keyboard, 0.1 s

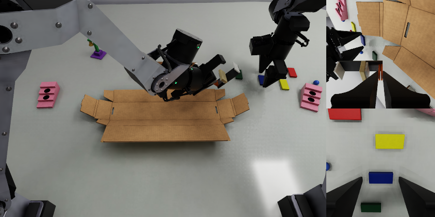R 314 454 487, -1 100 1, -11 1 -99, 63. L 136 407 422, 69 55 48, -62 79 0, 7. Camera 471, 0 78 62, 100 0 0

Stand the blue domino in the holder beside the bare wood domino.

R> f1 L> x7
